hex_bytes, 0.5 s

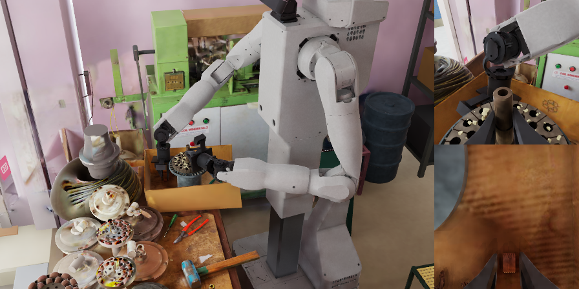R -230 1361 1730, 2 97 -23, -100 3 4, 21. L -114 1155 1633, -63 14 76, 77 0 64, 16. Camera 1391, 0 56 83, 100 0 0

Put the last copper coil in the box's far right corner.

84880E689800800800C40800800800800800800FFF
